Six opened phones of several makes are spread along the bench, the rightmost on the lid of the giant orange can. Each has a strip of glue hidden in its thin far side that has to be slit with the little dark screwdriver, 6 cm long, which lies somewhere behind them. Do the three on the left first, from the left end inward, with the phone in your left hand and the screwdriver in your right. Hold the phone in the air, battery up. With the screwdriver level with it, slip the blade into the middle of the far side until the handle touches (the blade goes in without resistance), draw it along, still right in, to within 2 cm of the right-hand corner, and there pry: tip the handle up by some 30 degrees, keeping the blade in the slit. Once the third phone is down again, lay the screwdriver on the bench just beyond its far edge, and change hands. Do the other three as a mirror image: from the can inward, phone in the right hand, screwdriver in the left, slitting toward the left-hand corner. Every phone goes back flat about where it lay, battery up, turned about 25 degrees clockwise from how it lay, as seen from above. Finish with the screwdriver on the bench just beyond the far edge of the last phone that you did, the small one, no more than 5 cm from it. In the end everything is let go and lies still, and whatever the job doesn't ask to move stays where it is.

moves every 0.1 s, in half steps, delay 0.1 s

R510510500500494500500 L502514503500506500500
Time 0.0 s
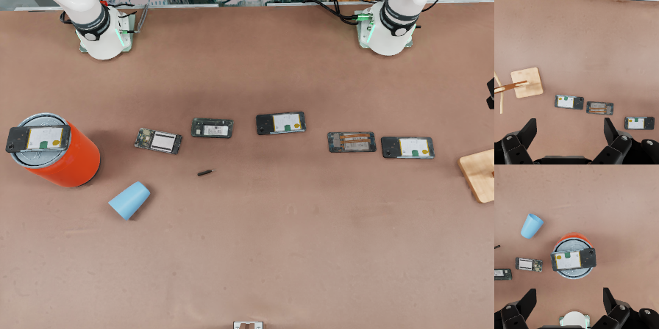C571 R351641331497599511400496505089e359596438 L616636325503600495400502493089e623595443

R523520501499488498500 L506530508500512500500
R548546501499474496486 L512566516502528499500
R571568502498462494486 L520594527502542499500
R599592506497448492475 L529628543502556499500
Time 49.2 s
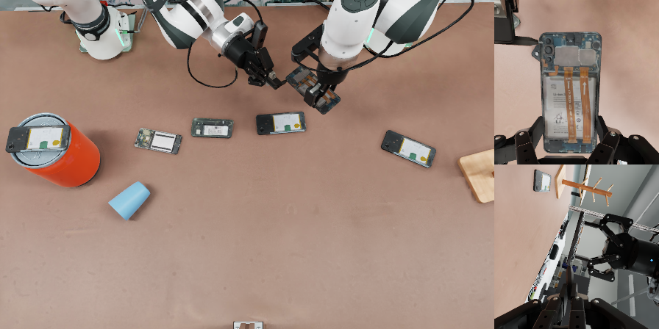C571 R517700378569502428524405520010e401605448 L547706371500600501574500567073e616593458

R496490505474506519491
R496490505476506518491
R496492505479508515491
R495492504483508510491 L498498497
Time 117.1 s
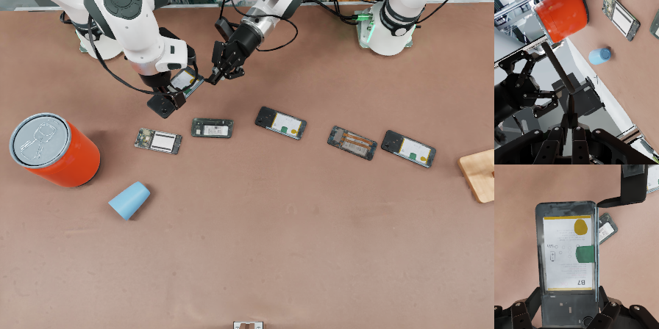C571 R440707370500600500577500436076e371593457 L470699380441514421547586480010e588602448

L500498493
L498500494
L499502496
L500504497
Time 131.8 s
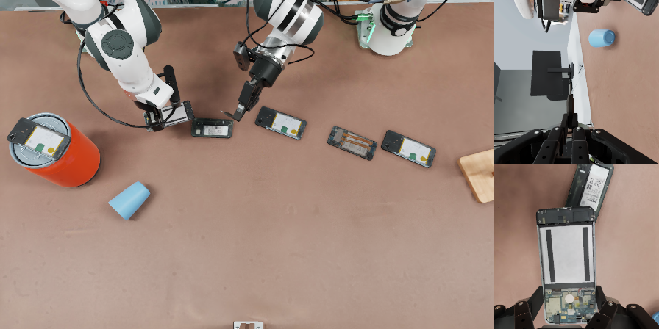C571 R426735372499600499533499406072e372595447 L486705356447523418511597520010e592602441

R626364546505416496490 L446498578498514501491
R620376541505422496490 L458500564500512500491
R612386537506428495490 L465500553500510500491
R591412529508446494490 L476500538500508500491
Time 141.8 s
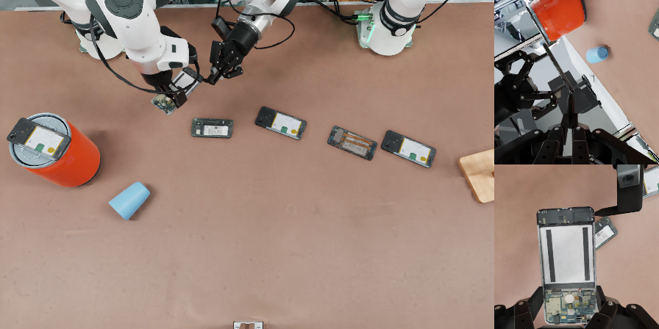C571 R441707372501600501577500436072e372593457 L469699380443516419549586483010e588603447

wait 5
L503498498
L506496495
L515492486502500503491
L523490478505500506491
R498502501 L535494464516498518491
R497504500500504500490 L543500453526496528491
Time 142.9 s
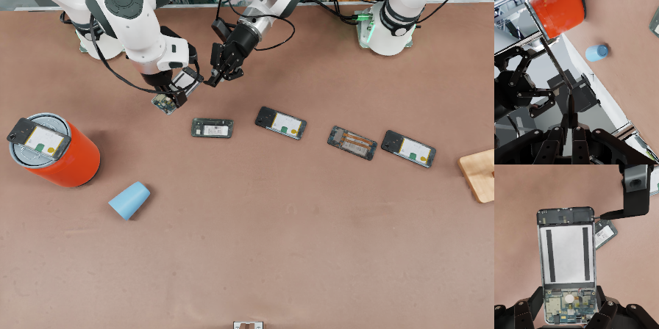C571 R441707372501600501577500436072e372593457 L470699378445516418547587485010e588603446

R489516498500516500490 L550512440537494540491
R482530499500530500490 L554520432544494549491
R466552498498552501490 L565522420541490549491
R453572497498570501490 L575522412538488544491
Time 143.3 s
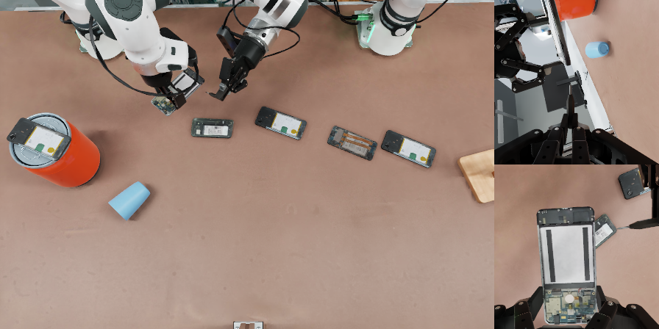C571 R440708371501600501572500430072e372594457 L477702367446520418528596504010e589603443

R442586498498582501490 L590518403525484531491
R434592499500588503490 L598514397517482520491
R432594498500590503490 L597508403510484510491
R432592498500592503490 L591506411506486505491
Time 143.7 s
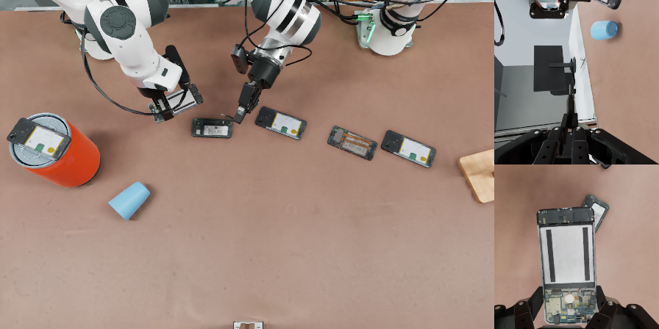C571 R434720370501600501539501408072e372594453 L490704350454522414511598518010e592603439

R434592499498592501490 L570502436505492504491
R434592499497592502490 L548500457502496503491
R434592499498592504490 L524498482
R434590502500592503490 L508498497
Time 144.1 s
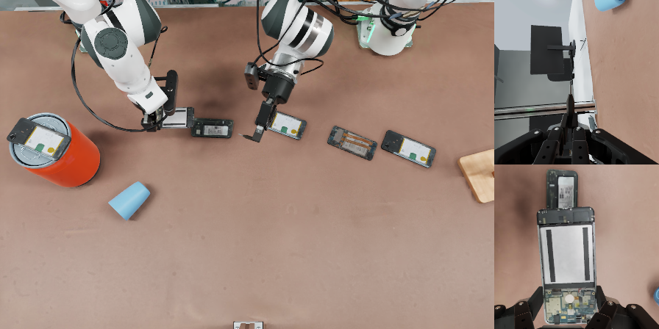C571 R425733369501600501493501400072e372595446 L501705338461522411509597520010e594603437

R438592501498584501490 L499498506502506503491
R441594501498576501490 L498498507502506503491
R449592505500558500490 L498498507502506503491
R458590507500544500490 L498498507502506503491
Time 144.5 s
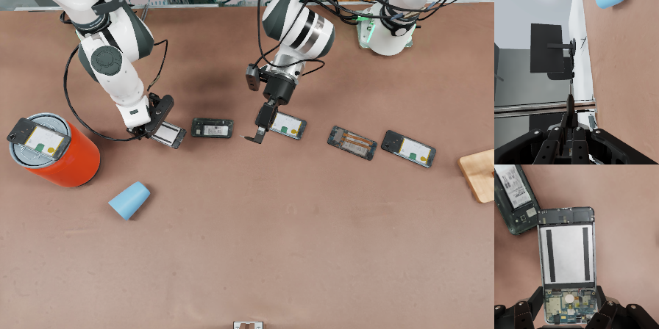C571 R417746368500600500453500412072e372598437 L502705337462522410508598521010e594603436

R470578507500528500490 L499498506501506502491
R479568508500516500490 L502498503
R490550510500510500490 L505496504
R497536510497506500490 L505496504
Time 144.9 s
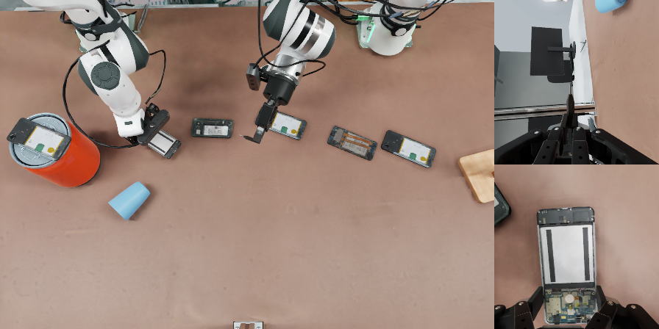C571 R412759367500600501442501418072e372602427 L501705338459522411508597521010e594603436

R503520508 L504494505
R504510505 L502494506
R502502506 L504494505
R500500507 L505494504
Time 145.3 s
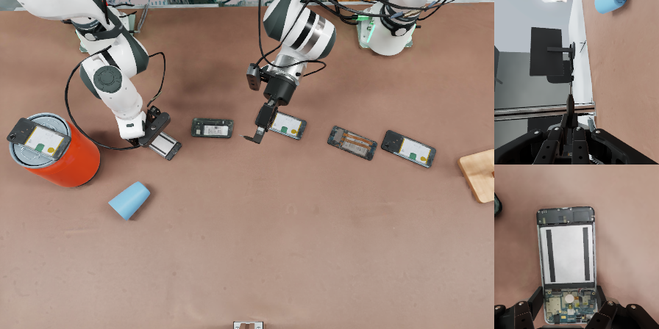C571 R412762368500600500442501419072e372604423 L501705338459523412508597521010e595603436

R500500507 L505494504
R499500506 L505496504
R498500507 L504498502
R498500507
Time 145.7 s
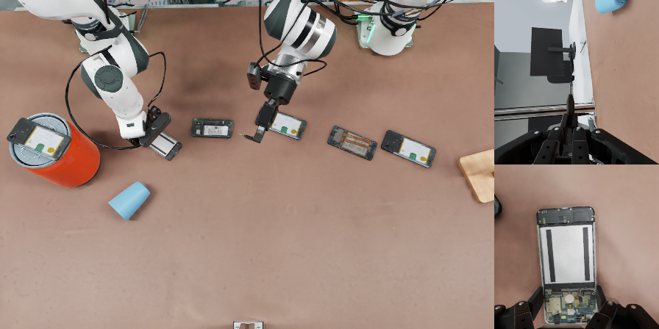C571 R412762368500600500441500419072e373604423 L501705338459522412508597521010e595603437

R498500507500502500517
R498500507500500500517
R496500505500500500517
R496500505500500500514
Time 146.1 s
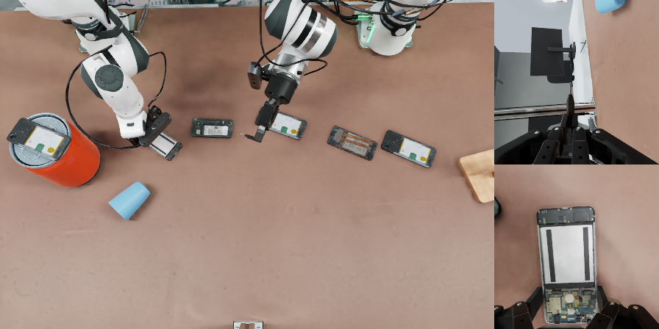C571 R412762368500600500440500420082e373604423 L502705338459522412508597521010e595602437

R496498505
R497498502
R498498501
R497496500
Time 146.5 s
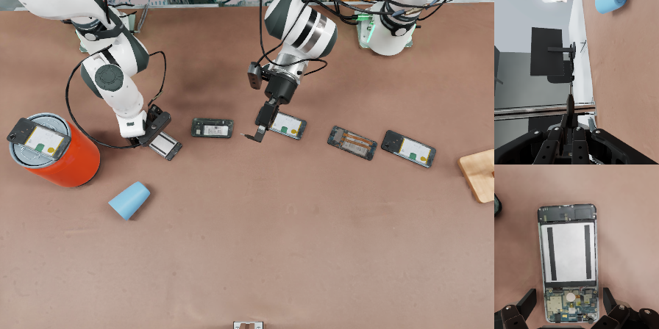C571 R412763368500600500440500420089e373604423 L502705338459522412508597521010e595602437

R497496500
R497496500
R497496500
hold
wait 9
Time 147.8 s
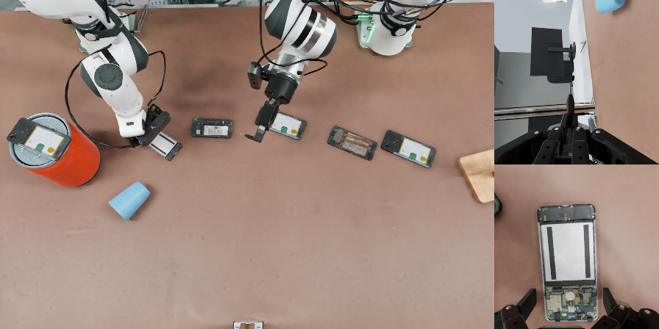C571 R412762368500600499440500420089e373603424 L502705338459522412508597521010e595602437

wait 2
R500492500
R500484500
R511466502501496502500
R519452506503492500500
R551446512504482502500
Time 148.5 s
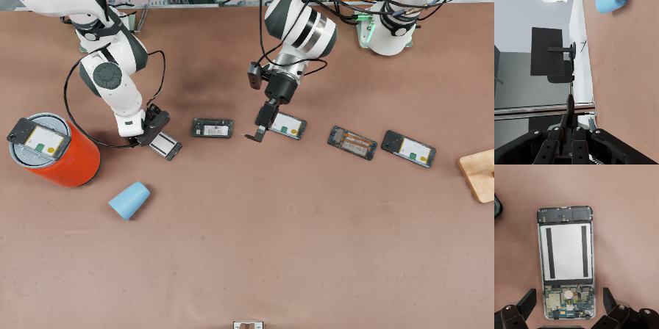C571 R412760368500600499441499420089e372603426 L502705338459522412508597521010e595602437

R581444515502472503500
R625458517502456503500
R660474518504446502500
R680492518504438499500
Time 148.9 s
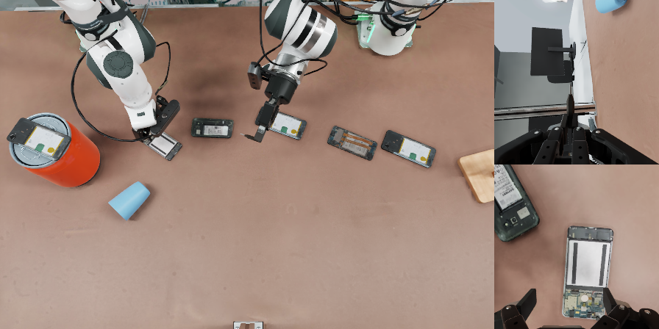C571 R422753370499600498454498411089e374600431 L502705338459522412508597521010e595602437

R688508515504434499500
R662536510507444500500
R635558507507452500500
R590576501510468500500
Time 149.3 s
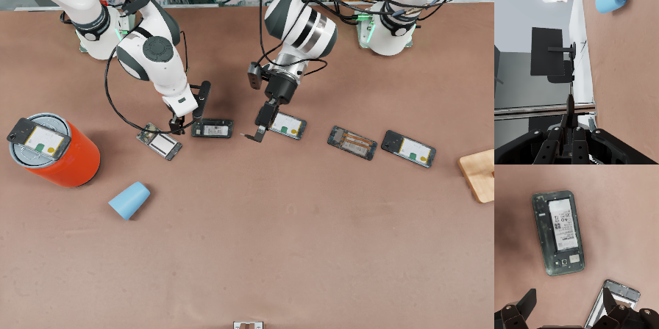C571 R446749375500600496482496402089e380602430 L502705338459522412508597521010e595602437

R556586498510480500500
R532576493507488500500
R524564492504492499500
R524546492
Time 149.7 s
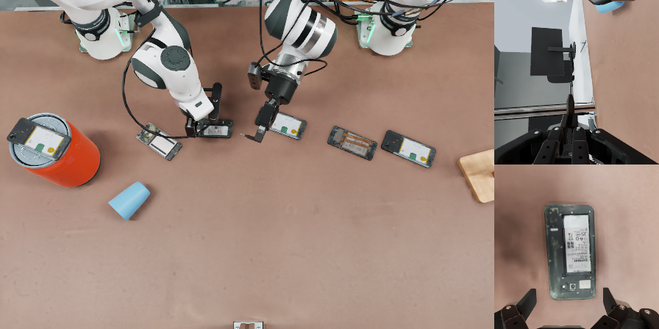C571 R452757376499600499492499400089e384607423 L502705338459522412508597521010e595603437

R526532491
R528524491
R527522490
R526522491
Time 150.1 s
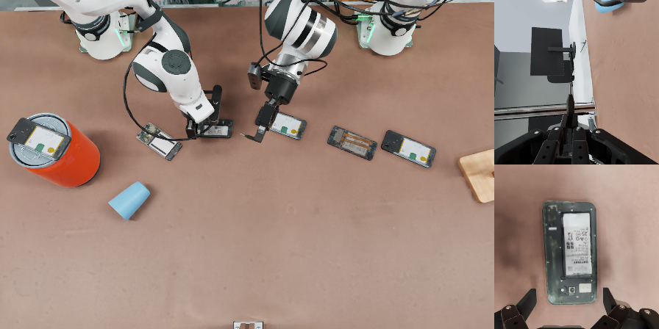C571 R452759376499600499493499400089e385609421 L502705338459522412508597521010e595603437

R524522492
R521522495
R516520498
R509514498
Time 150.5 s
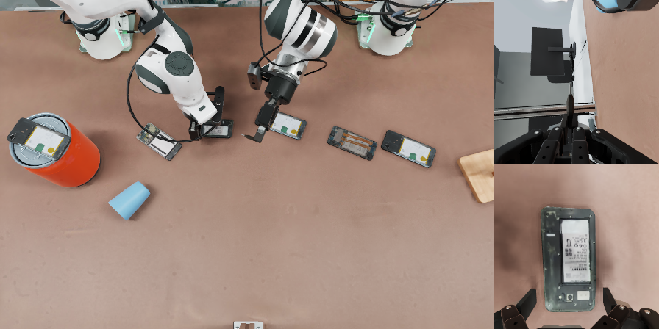C571 R454761375500600500494500400089e386610419 L502705338459522412508597521010e595603437

R503506498
hold
R497494500
R497492502
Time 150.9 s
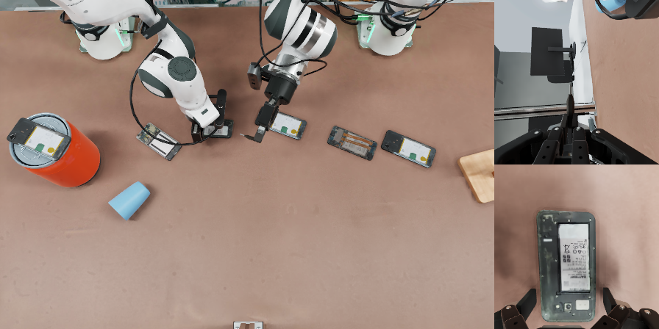C571 R455763375500600501494501400089e387612417 L502705338459522412508597521010e595603437

R497492502
R497492502
R495492504
R495492504
R497492502
R495492504
R495494504
R495496504
R495498506
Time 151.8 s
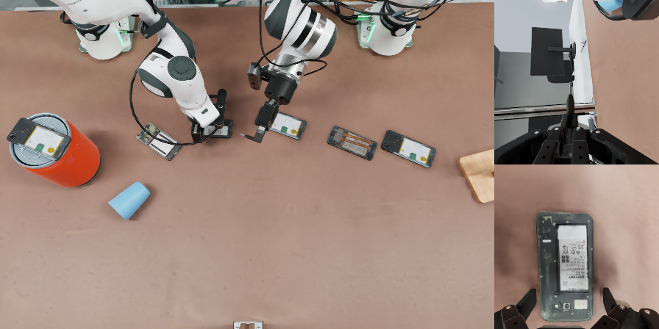C571 R456762374500600500495500400089e387612418 L502705338459522412508597521010e595603437

R495500506
R495500506
R498500504
hold
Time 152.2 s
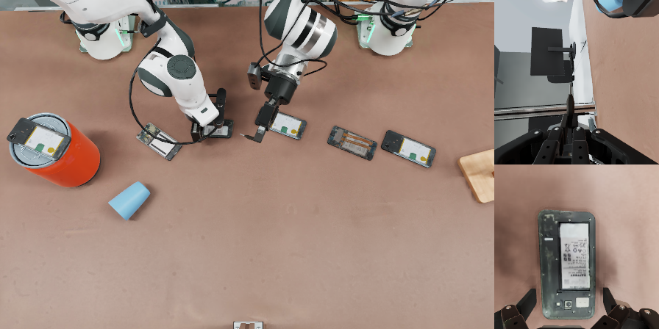C571 R455762375500600500495500400089e387612418 L502705338459522412508597521010e595603437

hold
hold
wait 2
R500500500500502500489
R500500500500502500489
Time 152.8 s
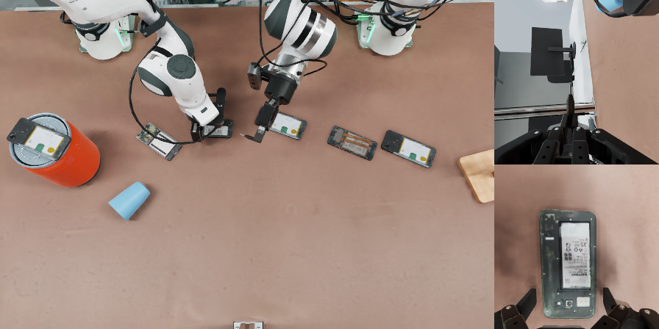C571 R455762375500600500495500400089e387612418 L502705338459522412508597521010e595603437

R500500500500502500487
hold
hold
hold
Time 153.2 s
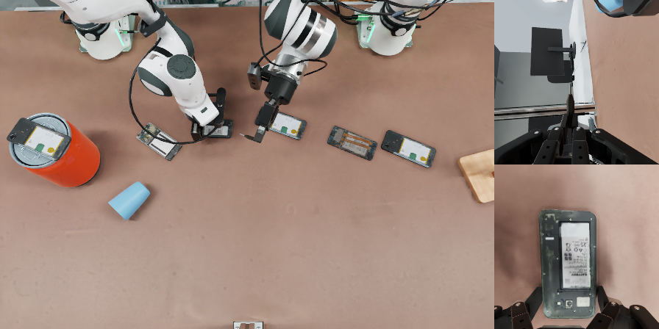C571 R455762375500600500495500400076e387612418 L502705338459522412508597521010e595603437

hold
hold
R500500500500502500495
R500500500500500500495
R500500500500500500469
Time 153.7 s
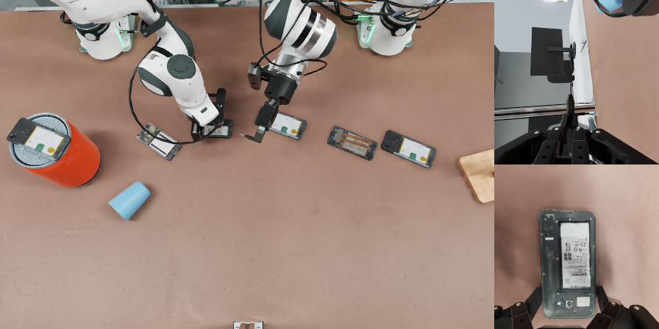C571 R455762375500600500494500400074e387612418 L502705338459522412508597521010e595603437

R500500500500500500473
R500500500500500500474
R500500500500500500474
R500498500
R500494500
R500480500500498500490
R500466500
R498434504500484500490
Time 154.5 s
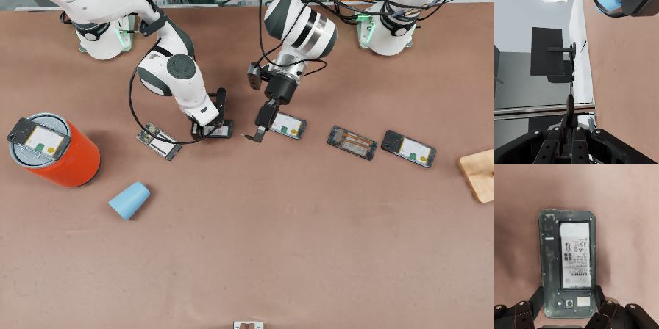C571 R455762375500600500494500400071e387611419 L502705338459522412508597521010e595603437

R494408509501470502490
R487380512501450502490
R481362514501434502490
R475350516500422500490
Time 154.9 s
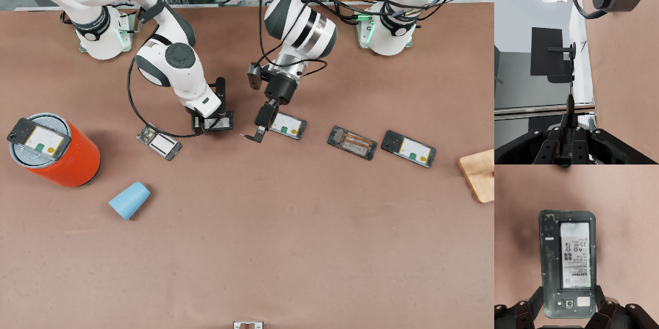C571 R456750376500600500510500401071e383606426 L502705338459522412508597521010e595603437

R471346519500414500490
R471346519498410501490 L493498508
R473348520498408501490 L486498515500504500491
R477360517497414500490 L467498539500508500491
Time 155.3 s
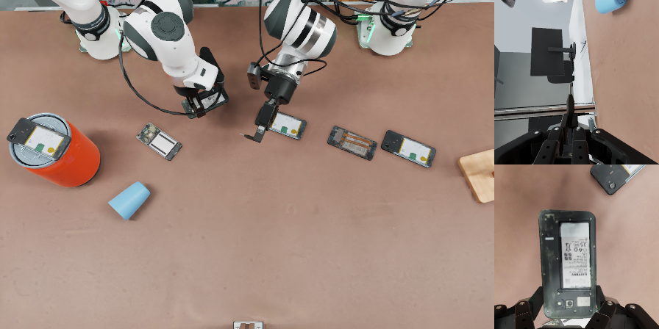C571 R454728379500600501551501414071e377597442 L501705339459522412508597521010e595603437

R482374516497422500490 L450498560500512500491
R487402510497440500490 L429498585500518500491
R492428506500456500490 L416498602499522498491
R498456501502472499490 L419498602499522498491
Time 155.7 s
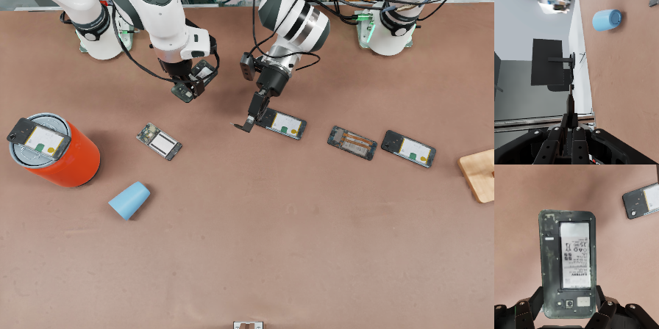C571 R451710382499600499579500439071e374594459 L492705348452522415509597521010e594603438

R503476498503484498490 L427500599499520498491
R506488495505490496490 L440500584498518497491
R508490494505494496490 L450500574498516497491
R508490494505494496490 L461502561496512495491
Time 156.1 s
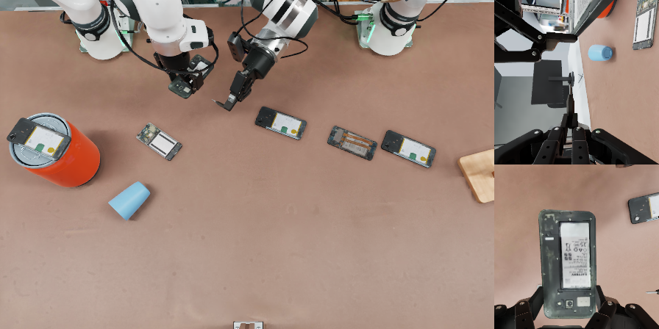C571 R450707382499600498583500444071e373594462 L480704364443523421511597520010e592602441

R508490494505494496490 L468502554498510497491
R508490494503496498490 L477502539498508497491
R508490494 L485504526498506497491
R508492494 L494504512
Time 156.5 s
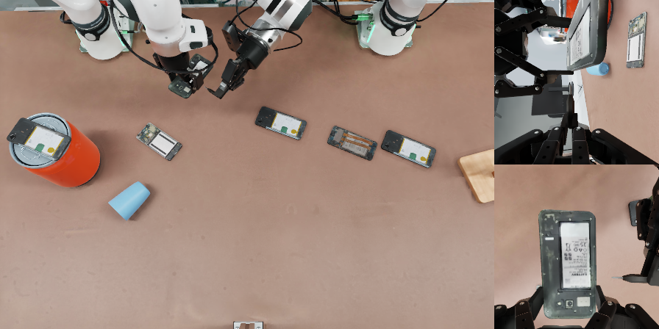C571 R450707382499600499584500446071e373594462 L474704373438523425512597520010e591602443

R506496495 L500504503
R503500498 L502504499
R504504499 L503504498
R503506500 L503504498
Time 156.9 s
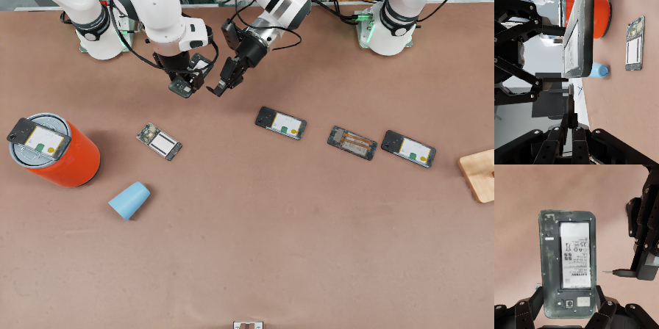C571 R451705382500600499584500446071e373594462 L473704374437523426513597519010e591602443

R503506500 L503502498
R503506500
R503504500
R503504500
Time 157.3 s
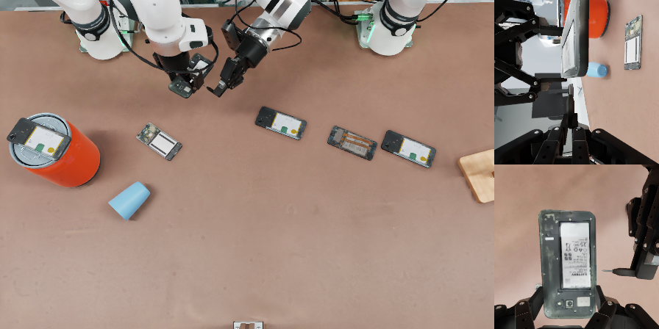C571 R451706382500600500584500446071e373594462 L473705374437523426514597519010e590603443

R504502499
hold
hold
hold
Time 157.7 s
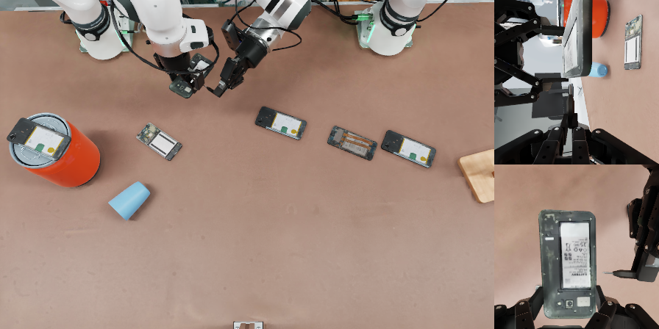C571 R451706382500600500585500447071e374594461 L473705374437523426514597519010e590603443

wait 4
L498498504
L494498509
L491496514498502501491
L485496521498504501491
L483498525
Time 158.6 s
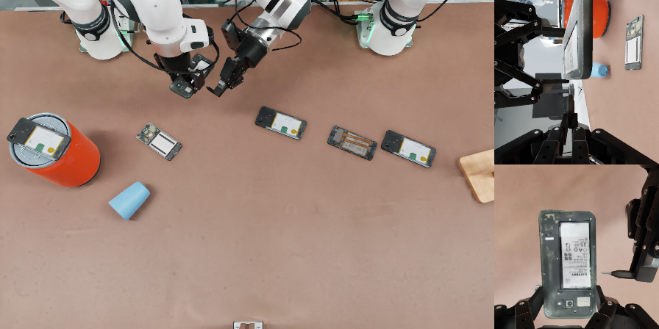C571 R451706382500600500585500447071e374594461 L473704374437523426514597518010e590603443

L485500526500506500491
L485500526
L486502525
L488502524
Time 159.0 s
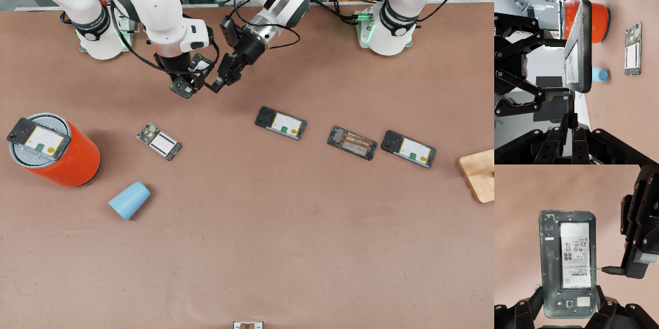C571 R451706382500600500585500447071e374594461 L471704377435522427514597518010e590603443

L488502521500504500491
L492502516
L494502515
L494502515
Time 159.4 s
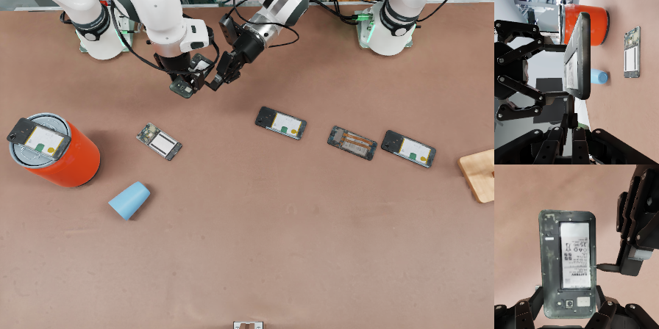C571 R451706382500600500584500446071e374594461 L470704378435522428514597517010e590603443

L494502515
L494502515
L492502513
L496502508
L498502504500500500491
L498502501
L500502500
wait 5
L500504500
hold
L502504499
